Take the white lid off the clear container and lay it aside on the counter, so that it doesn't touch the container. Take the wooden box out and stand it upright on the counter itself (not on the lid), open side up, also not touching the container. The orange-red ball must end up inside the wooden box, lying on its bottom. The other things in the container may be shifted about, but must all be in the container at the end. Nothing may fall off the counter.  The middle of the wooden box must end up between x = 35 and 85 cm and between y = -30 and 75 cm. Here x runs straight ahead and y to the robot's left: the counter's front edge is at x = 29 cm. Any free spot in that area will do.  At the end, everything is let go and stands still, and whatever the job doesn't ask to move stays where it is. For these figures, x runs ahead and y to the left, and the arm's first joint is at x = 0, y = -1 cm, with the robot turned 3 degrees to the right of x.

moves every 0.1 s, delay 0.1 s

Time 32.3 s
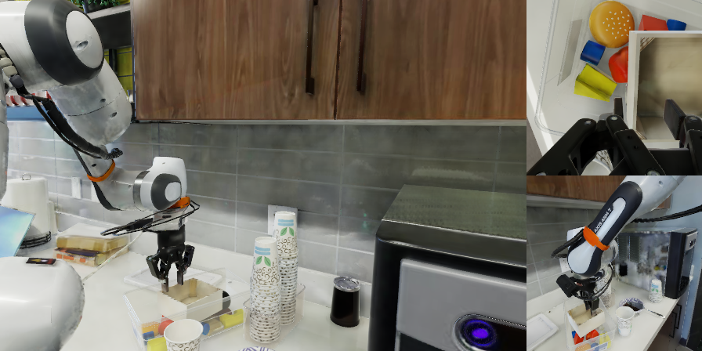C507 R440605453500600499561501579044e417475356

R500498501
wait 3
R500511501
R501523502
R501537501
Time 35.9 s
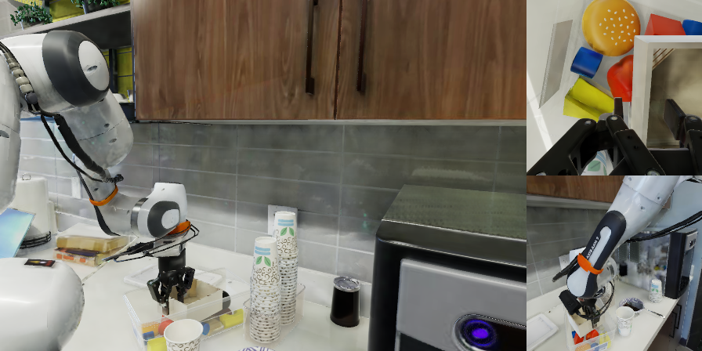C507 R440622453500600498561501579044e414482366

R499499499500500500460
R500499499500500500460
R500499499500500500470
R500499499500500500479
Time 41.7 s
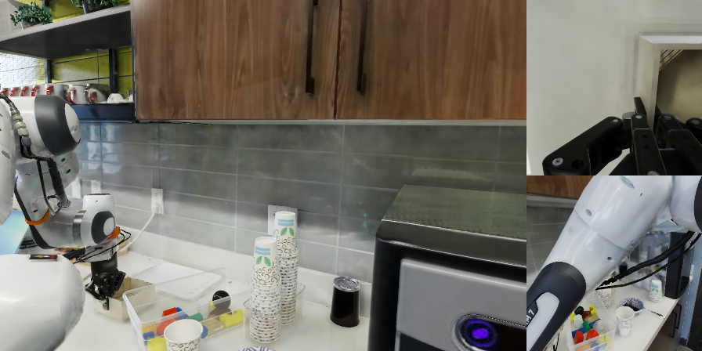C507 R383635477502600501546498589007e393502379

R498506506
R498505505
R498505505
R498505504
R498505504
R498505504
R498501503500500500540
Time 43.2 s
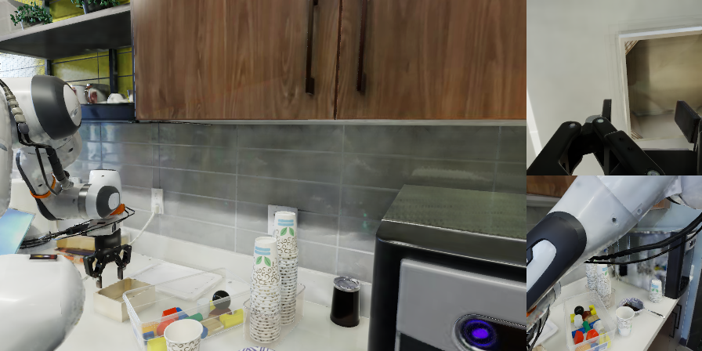C507 R385614479498600501557501582066e398494374

R571474452493523504500
R578492447492522503500
R579500446492521503500
R576500447493520504500
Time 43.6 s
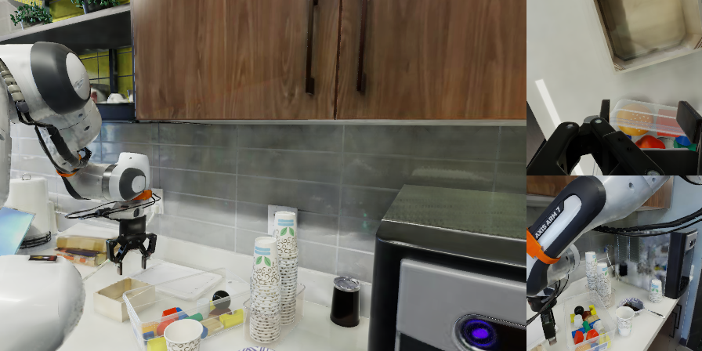C507 R407605471494600497572506569067e406484367

R574499449494520504500
R564510453495517504500
R556522458496515504500
R534536469497510503500
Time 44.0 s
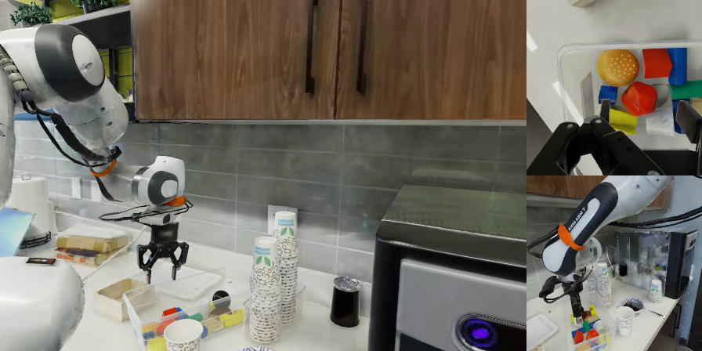C507 R431607460490599493584512553067e414481364

R517546480498506502500
R504544490
R498540496
R498527499
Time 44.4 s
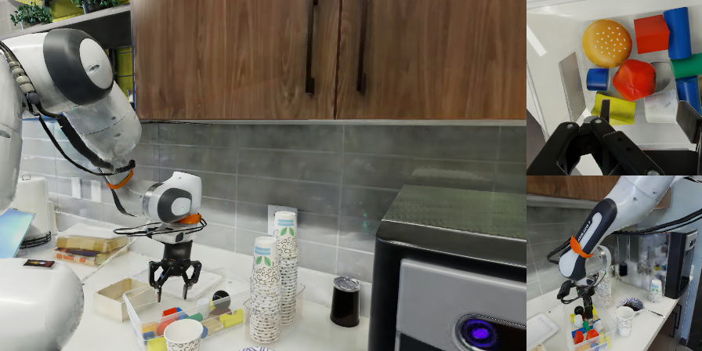C507 R438617454487599492587515547067e416482367

R500515499
R501506500
R501501501
R501501501
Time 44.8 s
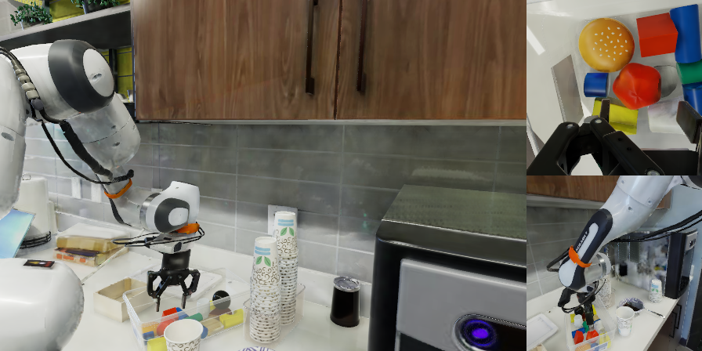C507 R438622453488599492587515547067e415485370

hold
R501509502
R501518503
R502526503
R502533503
R502533503
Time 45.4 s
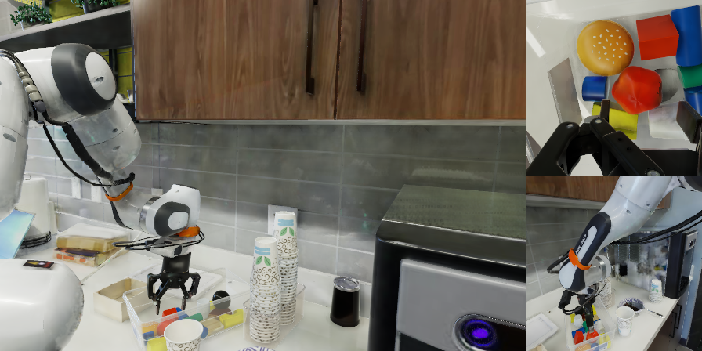C507 R437625453487599492587515547067e415486371

R501531503
R500527502
R499524502
R499522501
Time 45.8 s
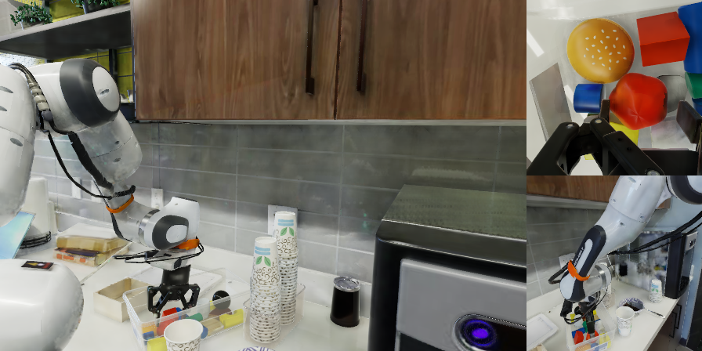C507 R437634453487599492587515547067e414490375

R499521501
R500516502
R500511503
R501506503
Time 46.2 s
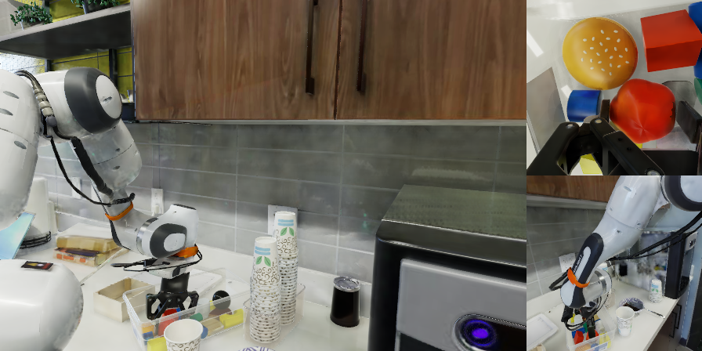C507 R437638452487599492587515547067e414492377

R501504503
R501503502
R500504502
R500504502
R500504502
R501504502
R501504502
R501503502
R500503501
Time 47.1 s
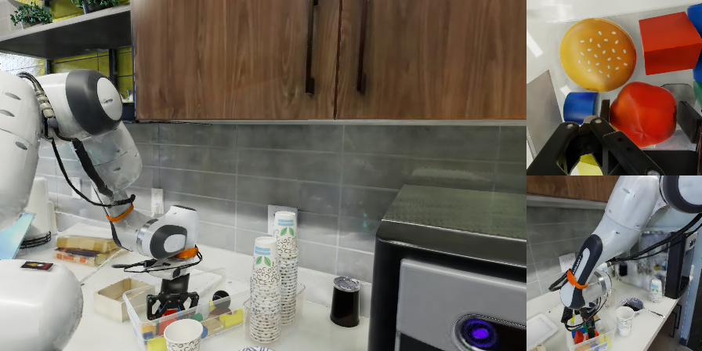C507 R437639453487599492587515547067e414493378

hold
hold
hold
R500500500500500500460
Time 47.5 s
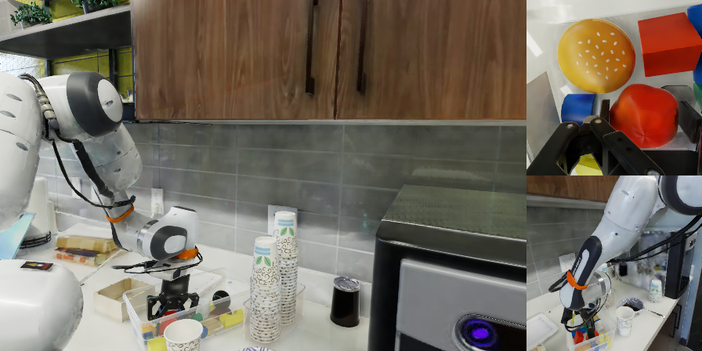C507 R437640453487599492587515547067e414494379

R500500500500500500460
R500500500500500500460
R500500499500500500460
R500501498500500500460
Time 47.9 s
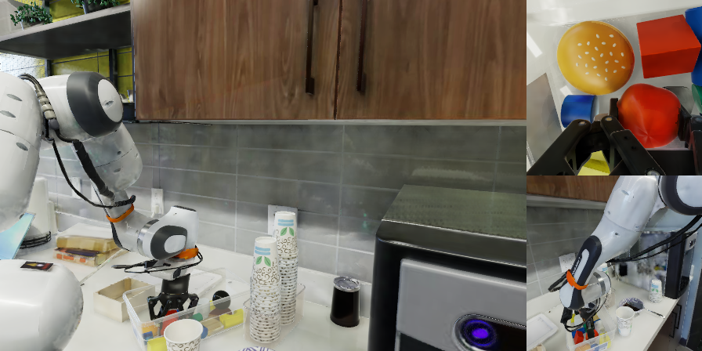C507 R437639454487599492587515547052e414494379

R500501498500500500460
R500501498500500500460
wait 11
R500489498
R500477498
R500455498
R500434498
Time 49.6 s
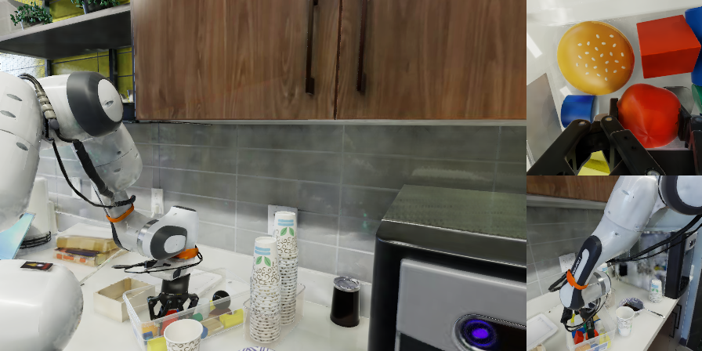C507 R437639454487599493587515547052e414493378

R499417495
R498408492
R487411497498496500490
R478417502498492499490
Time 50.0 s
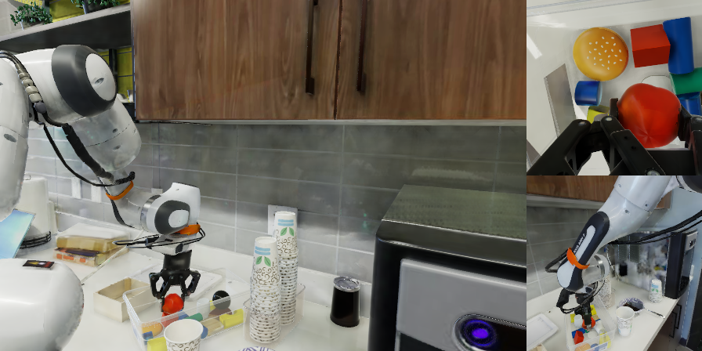C507 R437620457487599494586514549052e415485370

R461441517499483498490
R449463532499476497490
R441482544500471496490
R439494551500467495490
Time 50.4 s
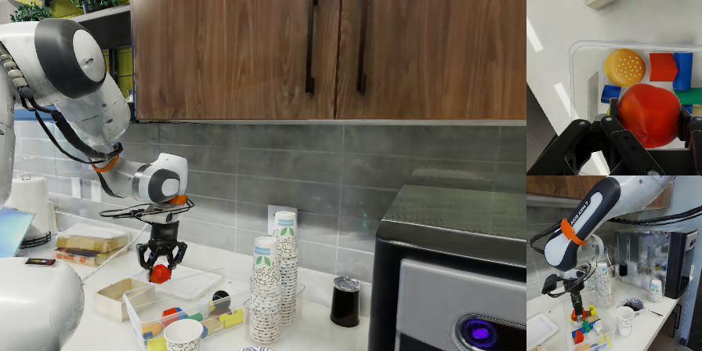C507 R425603462487599495576513564052e414480363

R442500555500466494490
R445501558500465493490
R448505558500465493490
R451508558500464493490
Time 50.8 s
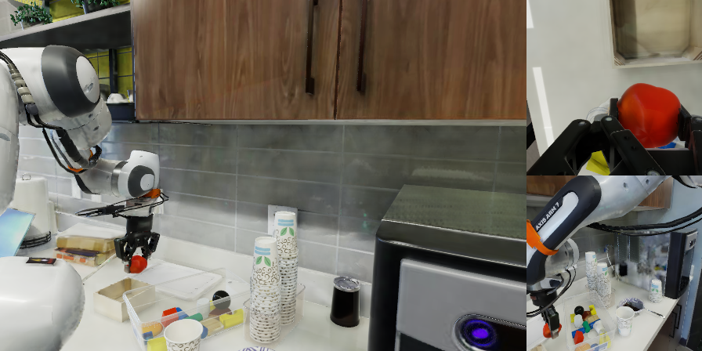C507 R404603476490599495550509586052e407487370

R462523549501464493490
R472537541501463493490
R487554527501465493490
R499565519502466494490
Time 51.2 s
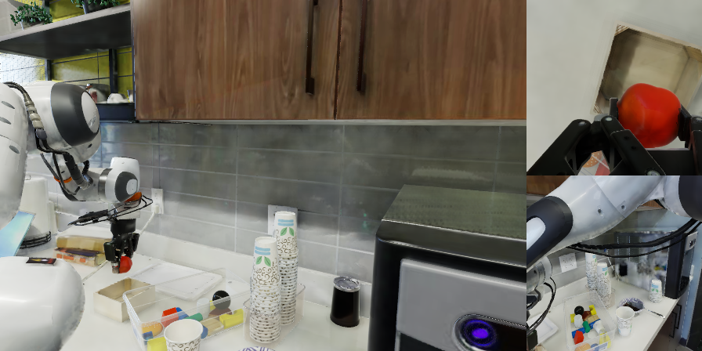C507 R389611487494600495515506599052e402498380

R506562514502476495490
R508555511502485496490
R507539511501492496490
R505526511501496497490
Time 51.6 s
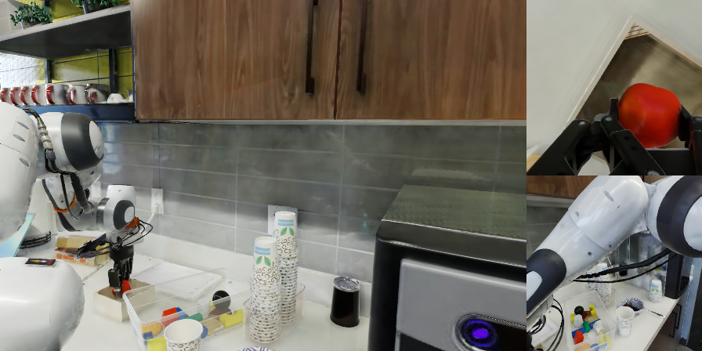C507 R388632489497600495492505600052e400509386

R503514511501497497490
R502507511501498497490
R502504510501498497490
R502505509501499497490
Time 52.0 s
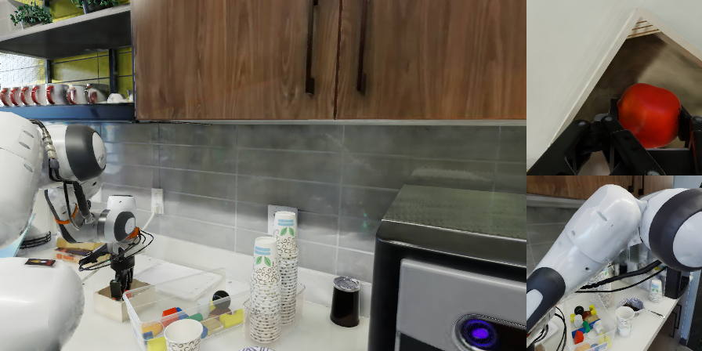C507 R389639489498600496490504599052e400513388

R503505508501499497490
R503505507500499497490
R503505507500499497490
R503505507500499497490
R503505507
R503505506
R503505506
R503505506
R503501506500499497516
R503497505500499497516
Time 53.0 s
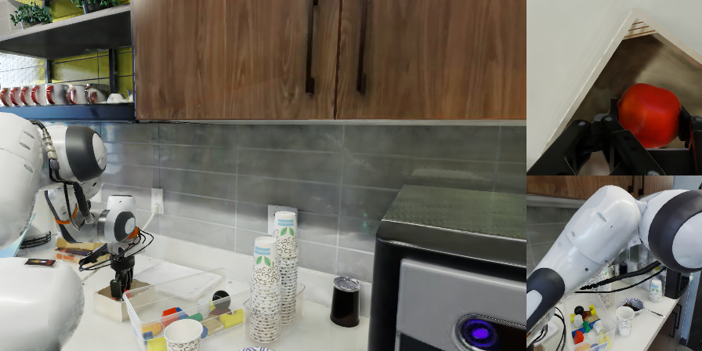C507 R389639490498600496490504599052e400513388

R503483504500499497516
R504469503500499497509
R504448501
R505430497500499497500
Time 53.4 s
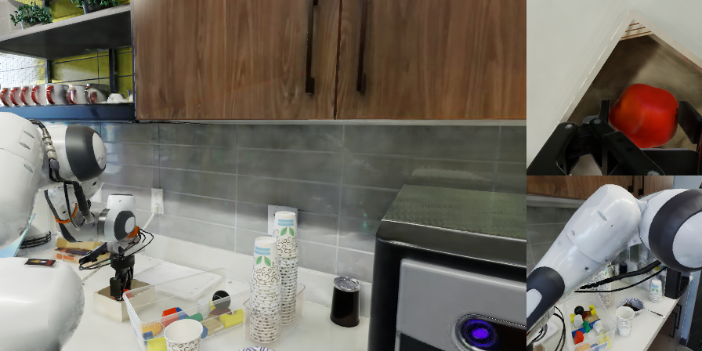C507 R388637491498600497490503599067e400512388

R506425492499499497500
R508428487498500496500
R509443484497500496500
R510457483497500495500
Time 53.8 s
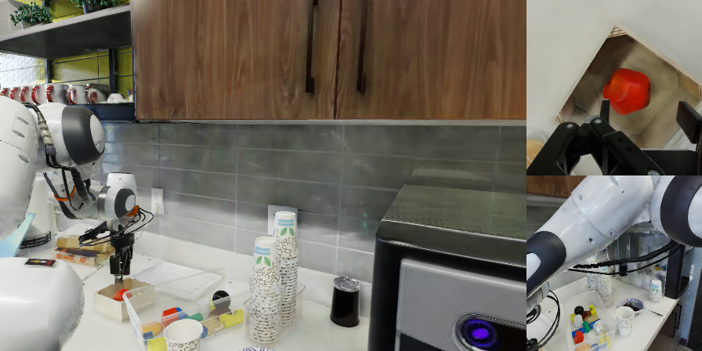C507 R387619493496600499489501599067e402505384

R510473485497500495500
R509484487497500495500
R509489488497500495500
R509491489497500494500
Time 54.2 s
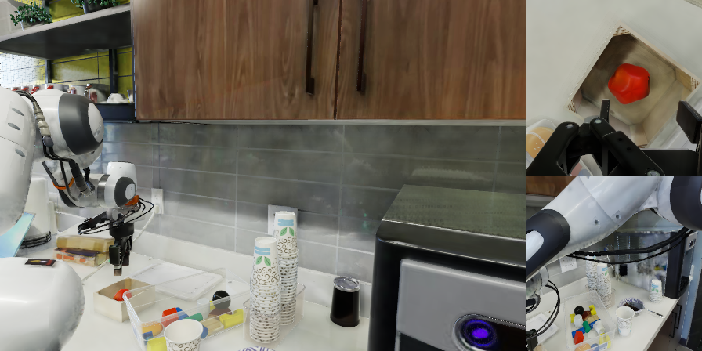C507 R388613491496600498489501599067e403500381

R508490490497500495500
R508489491498500495500
R508489492498501495500
R508489492498501495500
R508489492498501495500
R508489492498501495500
R508489492498501495500
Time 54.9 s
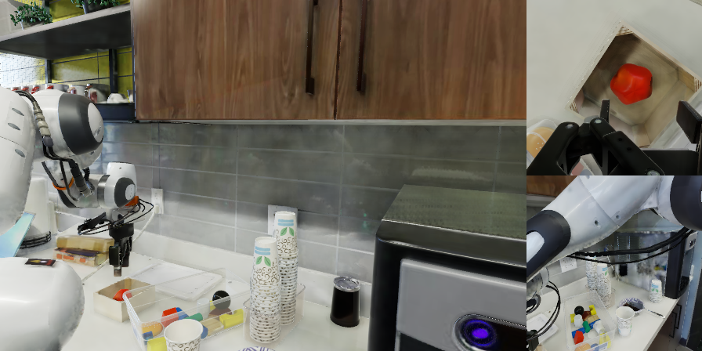C507 R388613491496600498489502599067e402500381

R507489493498501496500
R504491494499501497500
R502495496
R502499497
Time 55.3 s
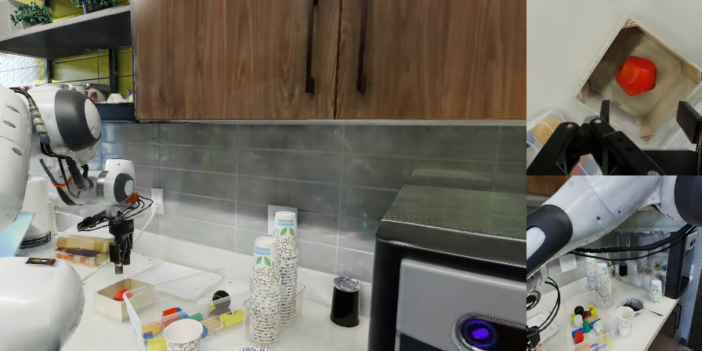C507 R389610490499600497489503599067e402499380

R502500498
R501501499
hold
hold
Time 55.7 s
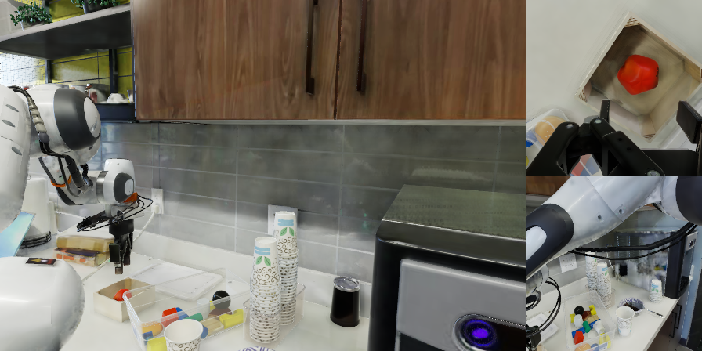C507 R390610489500600496489504599067e402498380

hold
hold
hold
hold
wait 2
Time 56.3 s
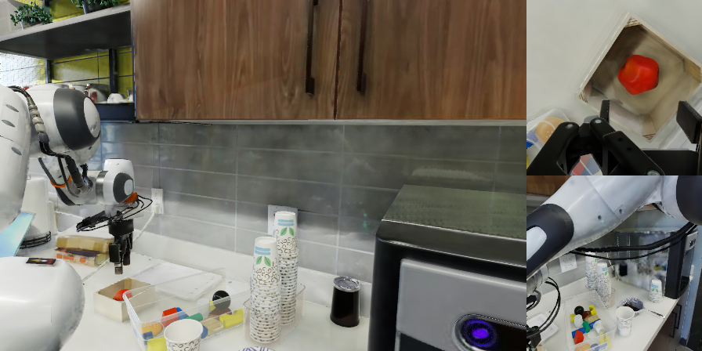C507 R390610489500600496489504599067e402498380

hold
hold
hold
hold
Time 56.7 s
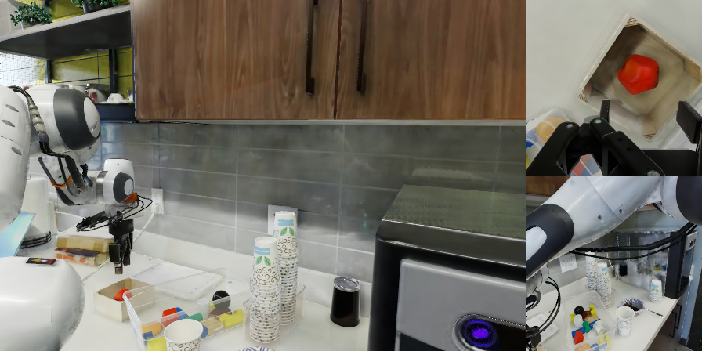C507 R390610489500600496489504599067e402498380

hold
hold
hold
hold
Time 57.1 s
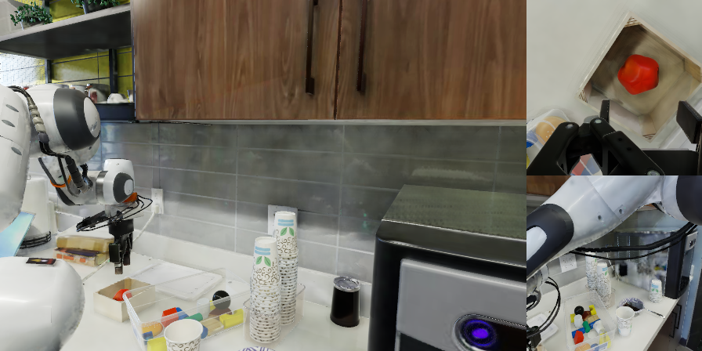C507 R390610489500600496489504599067e402498380

done
